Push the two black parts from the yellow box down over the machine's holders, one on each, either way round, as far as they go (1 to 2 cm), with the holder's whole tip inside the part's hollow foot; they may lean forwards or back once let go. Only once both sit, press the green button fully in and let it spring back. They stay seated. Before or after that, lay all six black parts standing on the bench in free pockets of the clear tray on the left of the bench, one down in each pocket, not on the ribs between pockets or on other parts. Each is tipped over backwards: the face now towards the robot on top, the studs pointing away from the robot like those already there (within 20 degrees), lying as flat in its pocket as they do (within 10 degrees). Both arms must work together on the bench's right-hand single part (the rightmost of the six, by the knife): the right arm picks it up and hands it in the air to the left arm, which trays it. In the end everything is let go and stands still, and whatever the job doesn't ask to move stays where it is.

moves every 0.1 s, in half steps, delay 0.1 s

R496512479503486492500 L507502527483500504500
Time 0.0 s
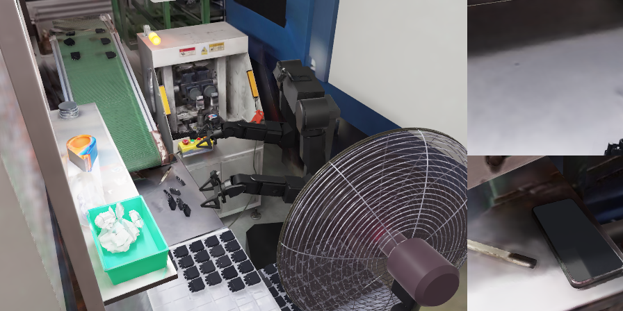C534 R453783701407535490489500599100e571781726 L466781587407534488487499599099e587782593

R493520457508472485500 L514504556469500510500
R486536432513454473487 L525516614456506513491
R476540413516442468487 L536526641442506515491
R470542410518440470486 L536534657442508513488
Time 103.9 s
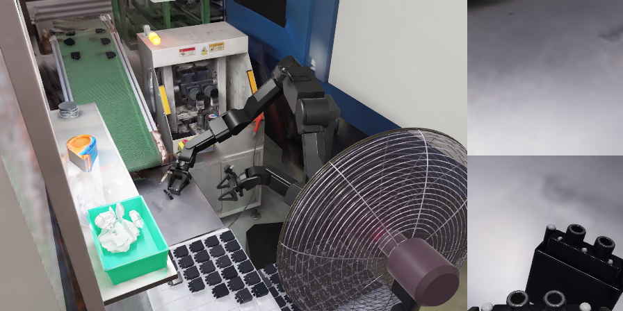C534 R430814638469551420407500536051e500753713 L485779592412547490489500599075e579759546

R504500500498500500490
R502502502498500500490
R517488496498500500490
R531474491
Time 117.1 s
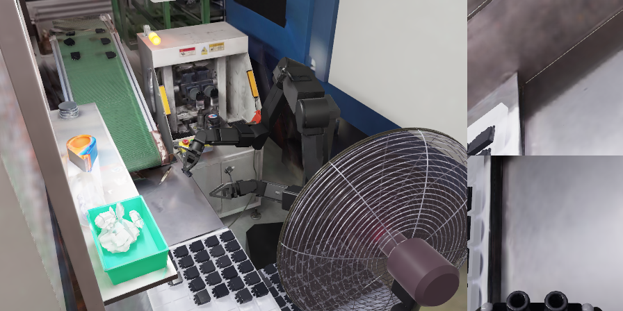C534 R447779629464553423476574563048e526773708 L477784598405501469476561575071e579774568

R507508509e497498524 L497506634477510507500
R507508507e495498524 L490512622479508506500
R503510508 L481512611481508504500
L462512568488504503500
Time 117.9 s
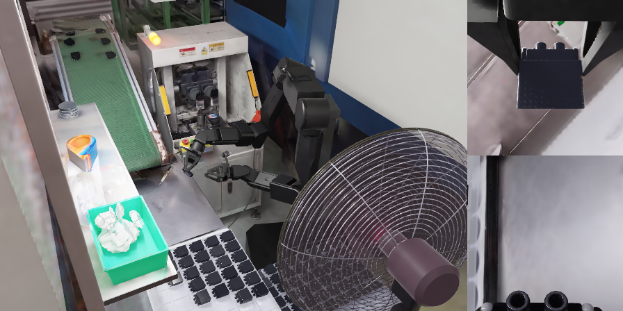C534 R447780631464554424477574563048e526773711 L469784633403488479477574563074e568781591

Re493496511 L491504489
L495504491
R493494505 L495502491
R496494504 L495502491
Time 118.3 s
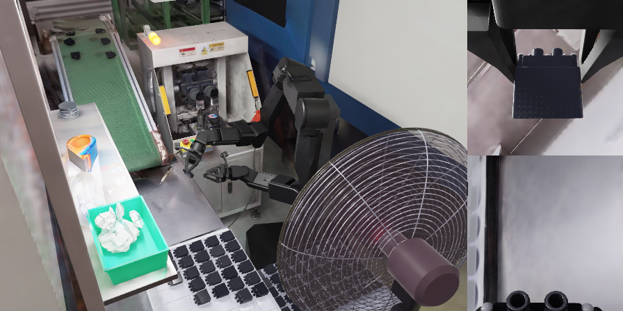C534 R448781630465554423477574563048e525773712 L468784633403488479477574563074e567781591

R496496504 L495500491
R498498502 L497500494
hold
hold
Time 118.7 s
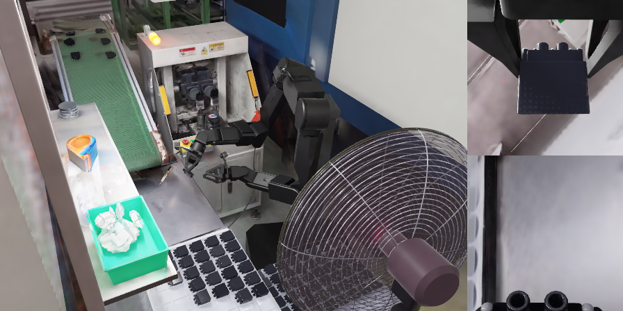C534 R448781631464554424477574563048e525773712 L467784632403488478477574563074e567781591

hold
L474500495
L449498492
L433490488
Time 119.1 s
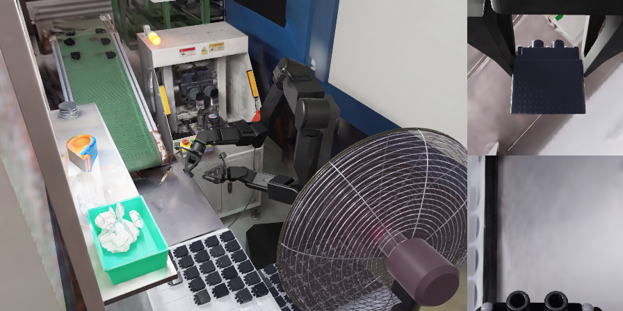C534 R448781631464554424477574563048e525773712 L465785631403489478478574563074e565781591

L435488489
L457496491
L473500493
L490504499498500498480
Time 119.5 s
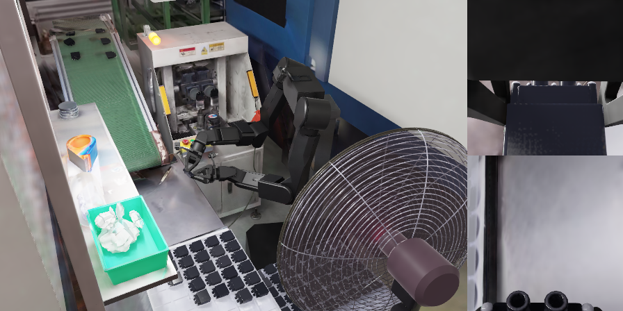C534 R448781631464554424477574563048e525773712 L453783629403488478477574563074e556779592

L496502502498500500480
L500500502500500500472
L502500502500500500485
L502498502500500502490
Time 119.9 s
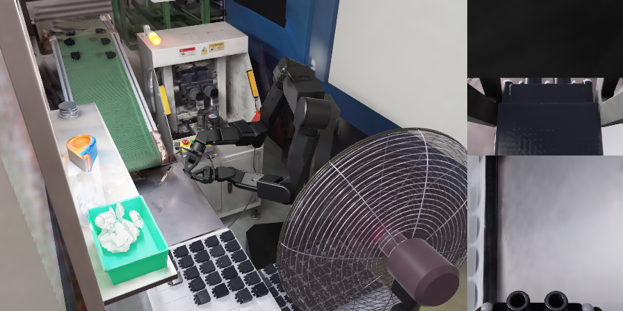C534 R448781631464554424477574563048e525773712 L452783629403489478477575563048e555779592

L502498502500500500490
L502500502500500500490
hold
R500500500500500500514
R500500500500500500509
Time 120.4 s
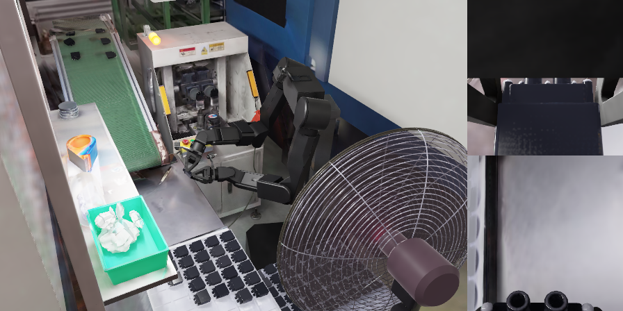C534 R448781631464554424477574563048e525773712 L452783629403489478477575563047e555779592

R500500500500500500525
R500500500500500500517
R503496506500500500511 L496510481
R507492513 L490518465
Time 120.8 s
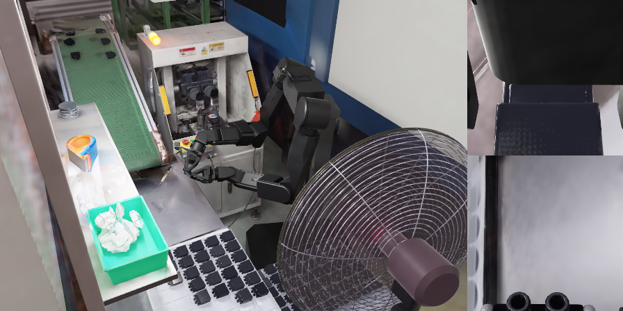C534 R448781631464554424477574563073e525773713 L452783629403488479477574563047e555779592

R509486523e501498526 L497516425
R513486530e507500531 L506500396
R511488548504500502500 L517486355505492494490
R508486557504500502500 L526484342517488490490
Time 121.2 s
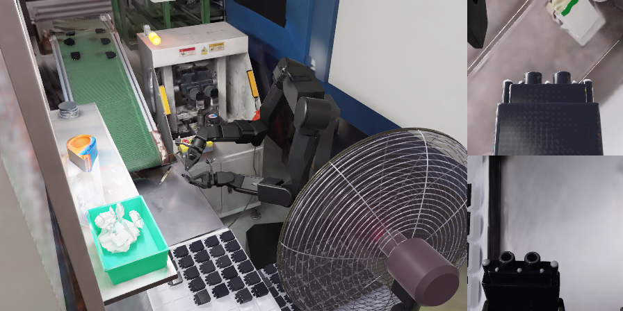C534 R449777635464554424477574563074e525772717 L452785617403491478479573565047e557777585

R503502593518506516500 L529482348530484485490
R500522625535512528500 L527484352536482482490
R508540644546514534500 L523478352538482484490
R513542636548512536500 L524478348536480482490
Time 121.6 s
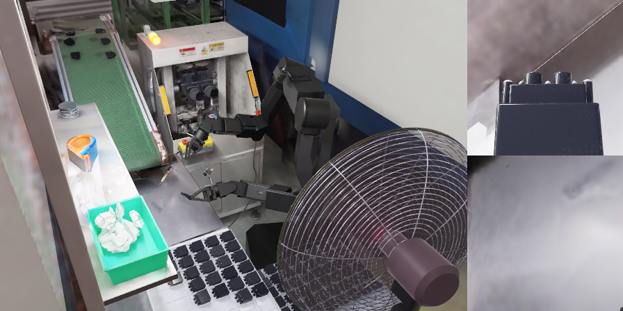C534 R447776654452559435470559575074e528771730 L456785588406512467480557579047e566773568

R518540625548510538500 L524480346535480480490e544464433
R518540625548510536500 L522478347534480482490e539462438
R517540613543508529500 L524480344536478482490
R517536597538508522500e554490555 L522482343535480480490
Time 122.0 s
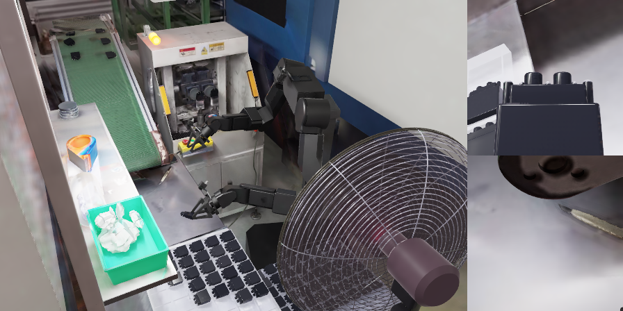C534 R446781680429559461466520592074e536767748 L460785561415539463476534591047e573766556

R517530566526506515500e543498531 L523478338533478480490
R517526544515504510500 L519480337533478480490
R509516527509502505500 L515482335533478480490
R508514519506502499500 L516484329531476479490
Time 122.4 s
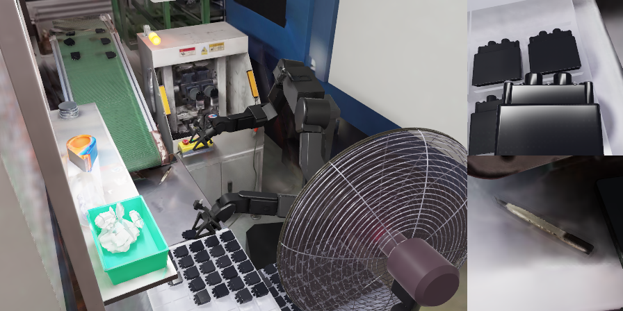C534 R448784691422556472468501595074e542765755 L464785535428562470469510595047e575757545

R509512507 L508510358522480482490
R507512505 L500534391514484487490
R507510505 L495556439509490491490
R507510505 L492558463503494494490
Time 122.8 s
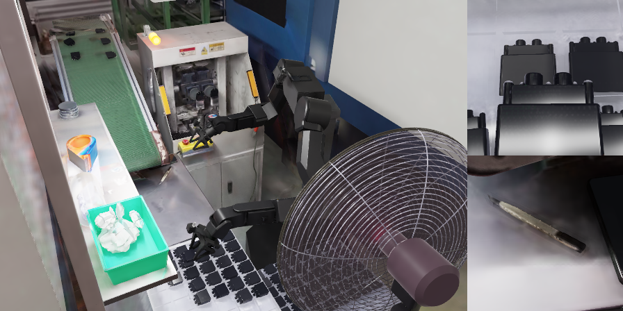C534 R448784692421556473468500595074e543765756 L464787511438573472460500592047e571750538

R508510503 L491544489
R506506503 L494532503
L496514500
L496502496
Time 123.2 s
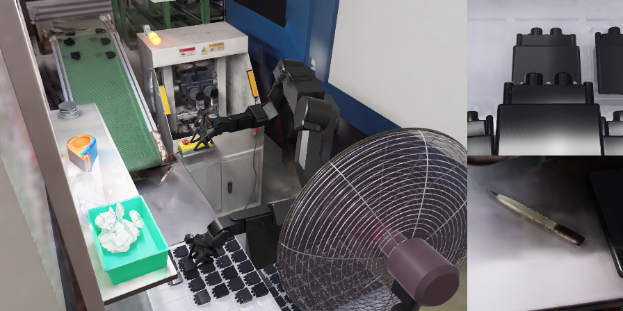C534 R449786693422557474468500595074e543765756 L463795509439575473458499591047e568751539

L496498498
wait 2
L491504469
L487510438
L490518408
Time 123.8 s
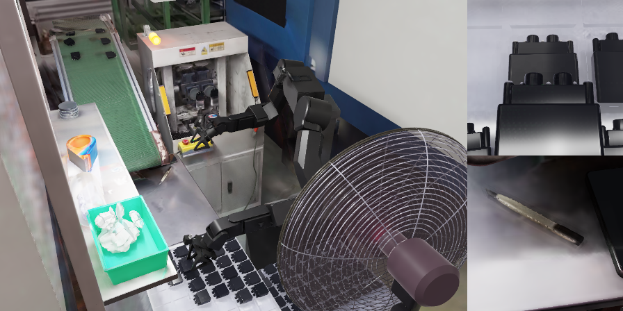C534 R449786693422556474468499595074e544765756 L461795507438574474460499592047e565750539

L496524397500494496490
L502534412498492496490
L505544436498490496490
L509546471501496494490
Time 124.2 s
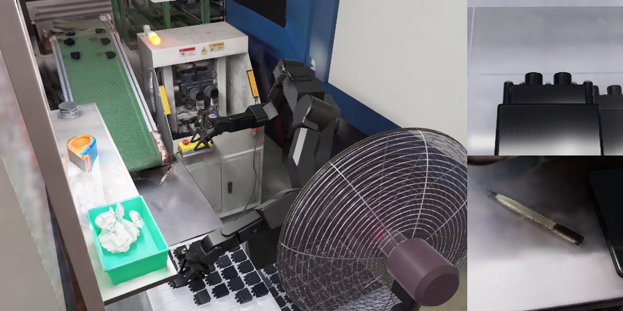C534 R449786693422556474468499595074e544765756 L456799494437573473460498592047e556744537

L510534483503496494490
L502518498
L498508504
L500504502
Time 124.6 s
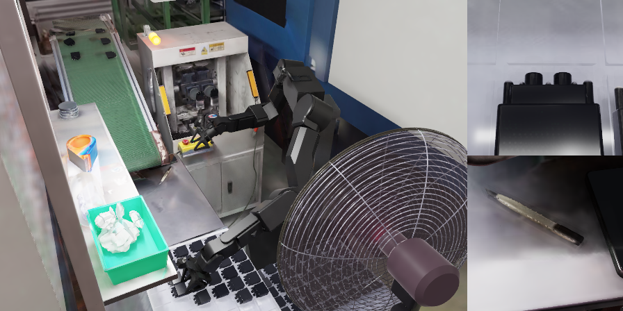C534 R449786693422556474468499595074e544765756 L458804490439574472458499591047e552743537

hold
hold
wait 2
L500500500500500500509
hold
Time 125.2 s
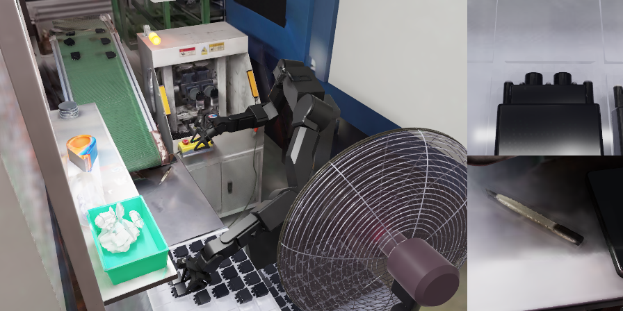C534 R449786693422556474468499595074e544765756 L458805490439574473458499591047e552743537

L500500500500500500514
L500500500500500500508
L500498500500500500505
L500496500
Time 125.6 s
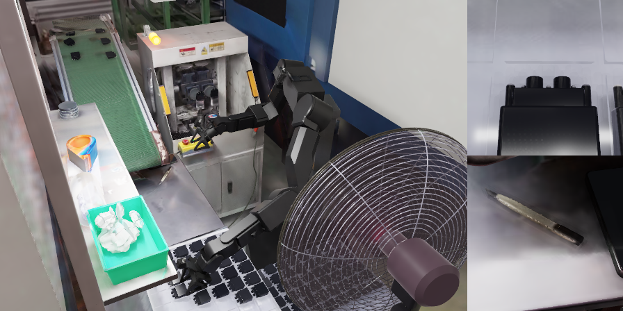C534 R449786693422556474468499595074e544765756 L458805490439574473458499591057e552743537

L500490498
L500484496
L502474496498500502507
L505468494498500502507
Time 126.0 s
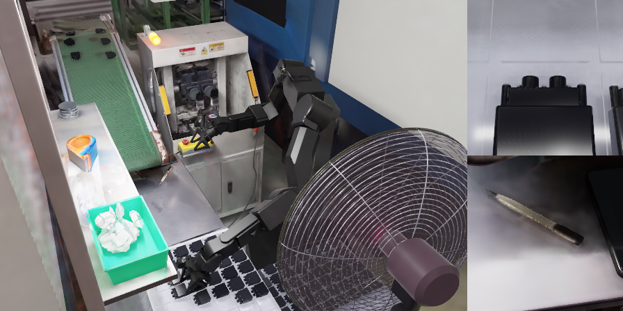C534 R449786693422556474468499595074e544765756 L457804491440575473458499591058e552743537

L511446495500502502505
L520420482
L524382468496498504500
L522364470495498506500
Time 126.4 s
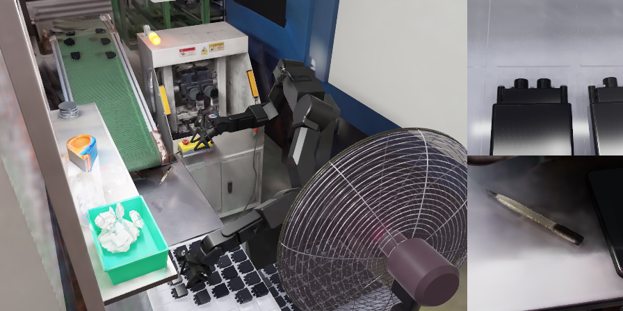C534 R449786693422556474468499595074e544765756 L459795492441576475459498591063e557742535

L512384481493500505500
L512418487496502504500
L509462495
L509484491
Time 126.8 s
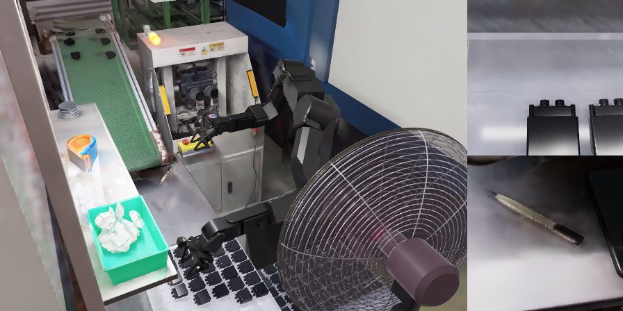C534 R449786693422556474468499595074e544765756 L460777489439575473459499591063e562738531

L511494491
L511494491
L511494491
L511494491
L509494491
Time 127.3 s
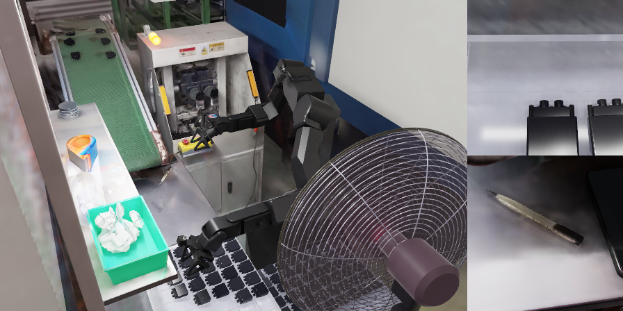C534 R449786693422556474468499595074e544765756 L461777489439575473459499591063e562738531

L505494494
hold
hold
hold
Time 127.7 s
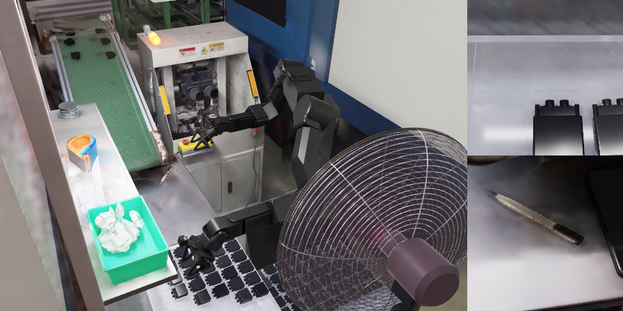C534 R449786693422556474468499595074e544765756 L461776489439575473459499591063e563738531

hold
hold
hold
hold
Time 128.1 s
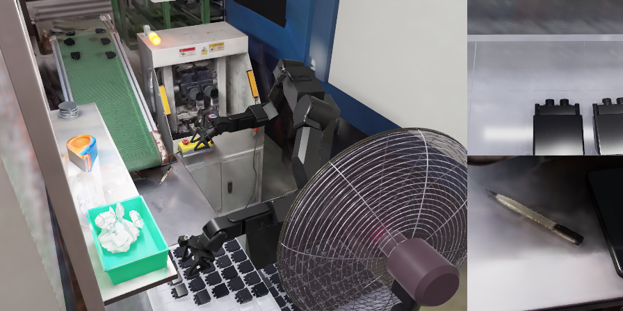C534 R449786693422556474468499595074e544765756 L461776489439575473459499591063e563738531

hold
hold
hold
hold
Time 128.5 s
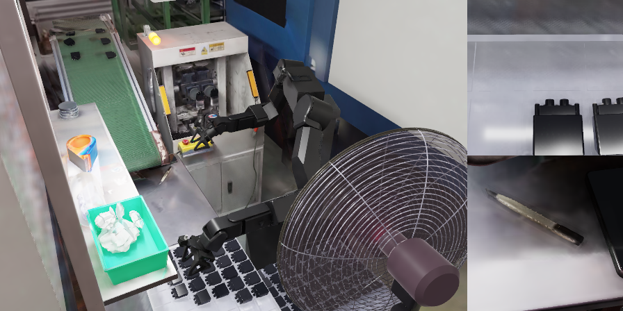C534 R449786693422556474468499595074e544765756 L461776489439575473459499591063e563738531

hold
hold
hold
hold
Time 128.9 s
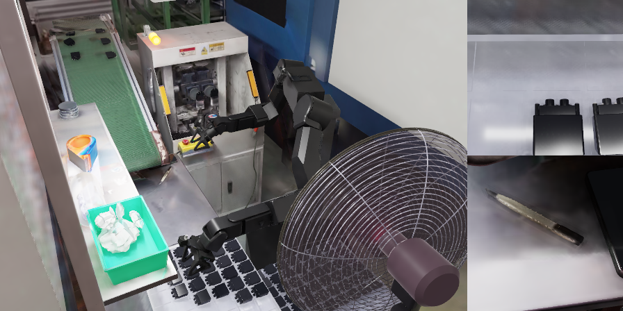C534 R449786693422556474468499595074e544765756 L462776489439575473459499591063e563738531

done
